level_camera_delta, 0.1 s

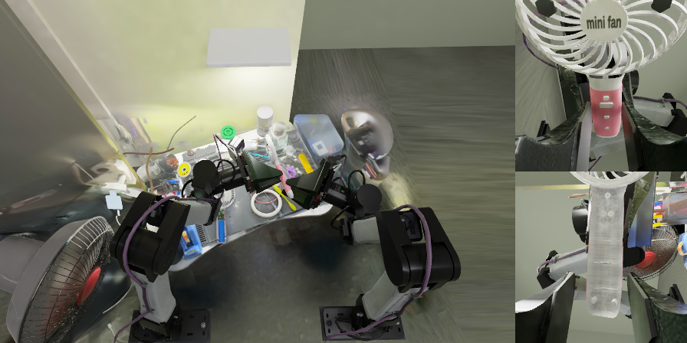R 76 670 323, -90 -11 42, -15 99 -5, 48. L 45 676 358, 95 -7 32, -8 -100 1, 27. Camera 860, -1 88 48, 100 1 0

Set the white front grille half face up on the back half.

R509506495498499492539 L492500495501502505473
